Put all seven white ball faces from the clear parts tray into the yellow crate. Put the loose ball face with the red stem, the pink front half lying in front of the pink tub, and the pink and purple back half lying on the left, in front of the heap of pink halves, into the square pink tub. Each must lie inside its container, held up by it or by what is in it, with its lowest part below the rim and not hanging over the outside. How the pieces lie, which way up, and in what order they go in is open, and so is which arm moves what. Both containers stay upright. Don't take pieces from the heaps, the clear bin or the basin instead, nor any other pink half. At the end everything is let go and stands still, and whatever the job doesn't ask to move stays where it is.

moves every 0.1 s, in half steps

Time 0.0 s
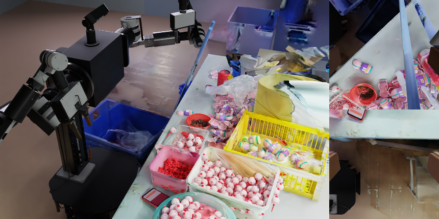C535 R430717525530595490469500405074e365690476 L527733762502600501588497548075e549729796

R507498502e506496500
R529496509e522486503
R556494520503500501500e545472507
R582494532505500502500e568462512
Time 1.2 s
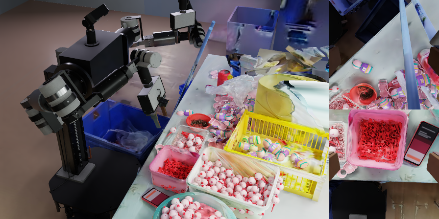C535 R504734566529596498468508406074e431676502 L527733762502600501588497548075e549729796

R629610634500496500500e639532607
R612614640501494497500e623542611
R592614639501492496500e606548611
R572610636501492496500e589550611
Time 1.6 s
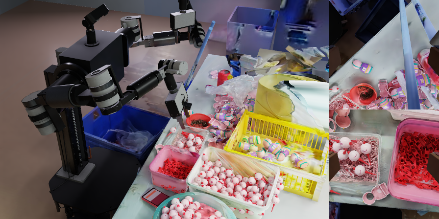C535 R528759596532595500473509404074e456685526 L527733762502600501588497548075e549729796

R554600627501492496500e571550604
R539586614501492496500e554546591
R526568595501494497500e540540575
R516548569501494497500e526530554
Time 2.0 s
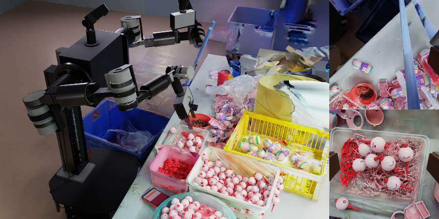C535 R537776619536593503478511403074e468694544 L527733762502600501588497548075e549729796

R508528540e513516529
R501510515e504506511
hold
hold
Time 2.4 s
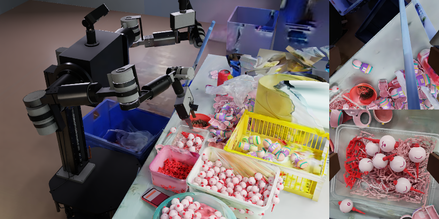C535 R537778622536593503479511403074e469696547 L527733762502600501588497548075e549729796

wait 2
R478528499492486501500e502506499
R425590493469452503500e506514504
R386626486457430505500e508518510
R407598484468446505500e507514508
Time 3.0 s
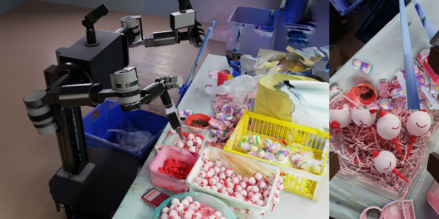C535 R521797620534594495515489402074e470698548 L527733762502600501588497548075e549729796

R461540491486478503500e503506503
R493506498
hold
hold
hold
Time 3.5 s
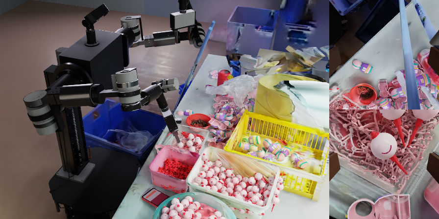C535 R518800619534594493521486403074e471699549 L527733762502600501588497548075e549729796

R504510501500500500470
R510522498500500500470
R509526497500500500490
R506518498
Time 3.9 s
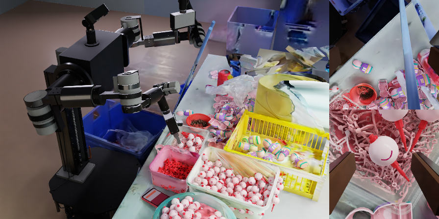C535 R519804619534594494521486403046e471702549 L527733762502600501588497548075e549729796

R506518500
R508524499e507530495
R508524497e506534494
R508524499
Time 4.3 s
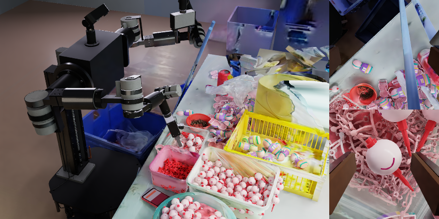C535 R521808619534594494521486403046e472707549 L527733762502600501588497548075e549729796

R508522499
R504516499
R502508499500500500474
R500502500500500500474
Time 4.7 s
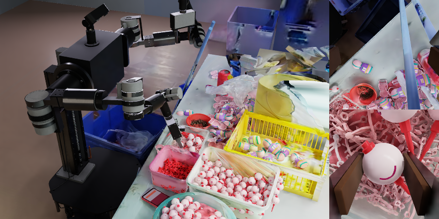C535 R522811619534594494520486403031e473709549 L527733762502600501588497548075e549729796

R500500500500500500489
R500500500500500500489
R500500500500500500489
R498488501
R496476499
R496472499e496494489
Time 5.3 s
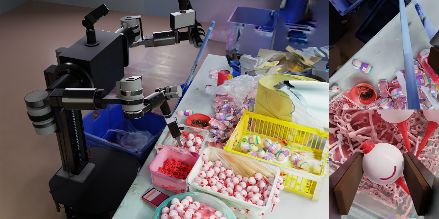C535 R521808619534594493521486403031e472707549 L527733762502600501588497548075e549729796

R496472501e497496491
R496474501
R496474501
R496478501
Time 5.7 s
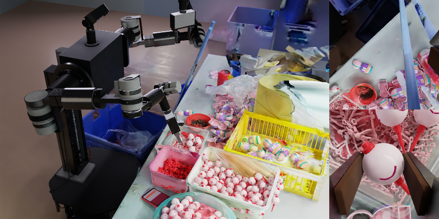C535 R520802619534594494521486403031e472705548 L527733762502600501588497548075e549729796

R500488500
hold
hold
hold
R529484511509502497490e498506488
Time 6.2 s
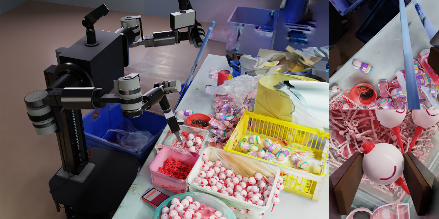C535 R522801620534594495520487403031e471705546 L527733762502600501588497548075e549729796

R608438529531504485490e496522465
R691386516547506472490e490536444
R726354466549512465490e487542435
R704362416540518464490e485540442
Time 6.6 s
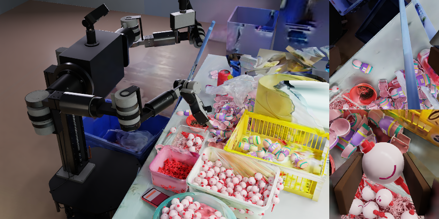C535 R563774618555580522515516402031e470712536 L527733762502600501588497548075e549729796

R628414420523514477490e488526462
R544470463508506493490e495510487
R504496494
hold
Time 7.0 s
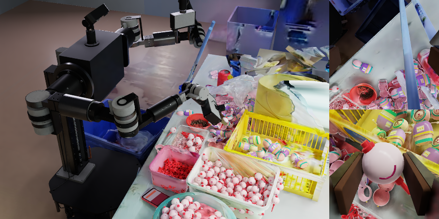C535 R574767610562575525512522403031e468715532 L527733762502600501588497548075e549729796

hold
hold
R511500500e502502506
R536500504502502495490e509512520
R562504507505506492490e514526533
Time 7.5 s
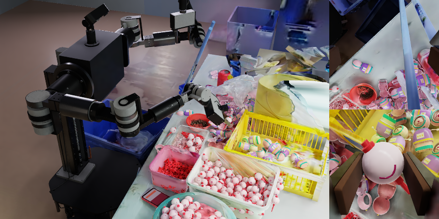C535 R580767610564573524511523403031e470717535 L527733762502600501588497548075e549729796

R580512503507508491490e519536548
R589524500507508491490e521542558
R589542493506512494490e520546567
R578560487504514494490e517548570
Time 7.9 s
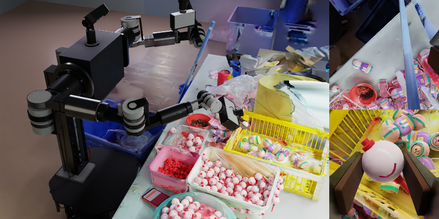C535 R600773608571567522505527404031e474726548 L527733762502600501588497548075e549729796

R562576484503512497490e512548568
R544584482502510499490e508542565
R528582484501510502490e503534556
R514570486498508505490e502526546
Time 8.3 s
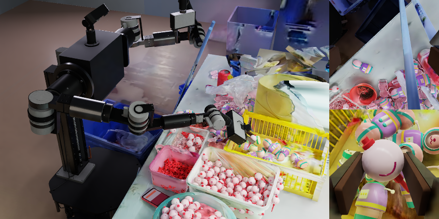C535 R609791604573567516497527404031e475734561 L527733762502600501588497548075e549729796

R505544496e501516527
R501516502e500506506
hold
hold
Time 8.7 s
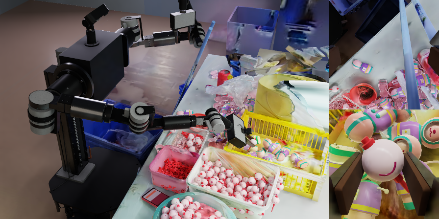C535 R609794603572567515496527404031e475736564 L527733762502600501588497548075e549729796

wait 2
R503506501
R505512502
R503514503
R503512503
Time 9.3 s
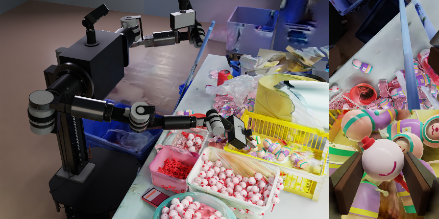C535 R610797604572567516496527404031e475736567 L527733762502600501588497548075e549729796

R505510502
R503510501
R501508502e499506504
R500504500500500500514
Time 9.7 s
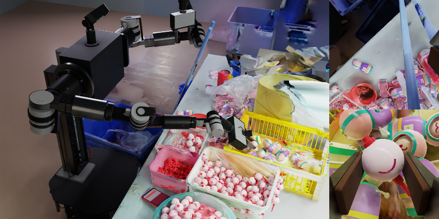C535 R611798604572567516496527404035e475736570 L527733762502600501588497548075e549729796

R500502500502500499514
R501500497500500500505
hold
hold
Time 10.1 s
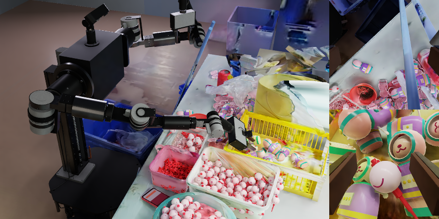C535 R611798604572567516496527404044e475737570 L527733762502600501588497548075e549729796

hold
R496490499
R490478497
R489476493
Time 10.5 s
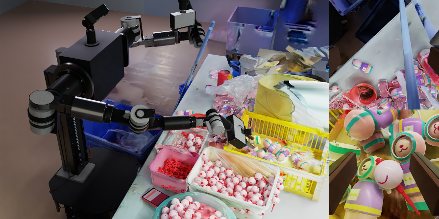C535 R609795604572567516496527404044e475737566 L527733762502600501588497548075e549729796

R496486495
R501496497
hold
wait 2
R496490501503502501500e500496494
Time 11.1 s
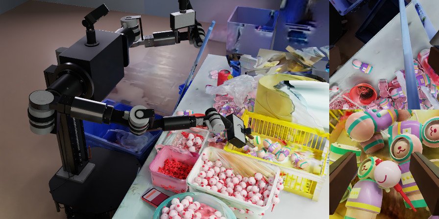C535 R609794604572567516496527404044e475737563 L527733762502600501588497548075e549729796

R488468507508504505500e501484478
R472444510514504510500e499470462
R450430514519506517500e497456446
R428432511517508524500e494446441
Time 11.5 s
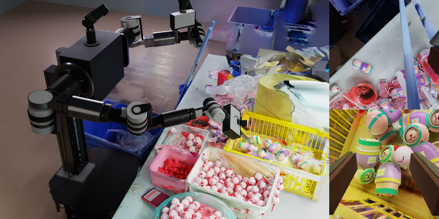C535 R599782607565573521487538408044e475730554 L527733762502600501588497548075e549729796

R409440507511510526500e491444439
R397456499508510527500e487444441
R399472492506510528500e485448448
R417484487502510523500e486460462
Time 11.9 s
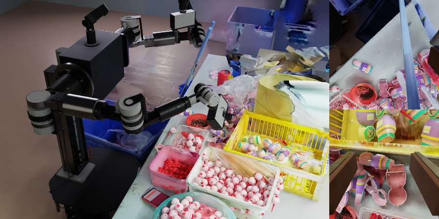C535 R579775608551583522473539412044e472719543 L527733762502600501588497548075e549729796

R449492489498504513500e492476477
R483496493e497490491
hold
hold
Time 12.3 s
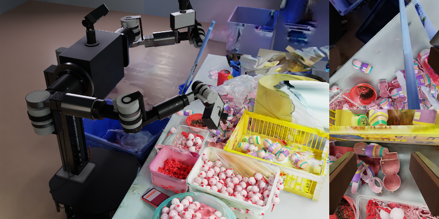C535 R572774606546586521469537412044e471716540 L527733762502600501588497548075e549729796

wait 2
R485514505500504506500e501500504
R444548516499512522500e502496512
R399580521495520540500e506494523
R373590514490526548500e507492531
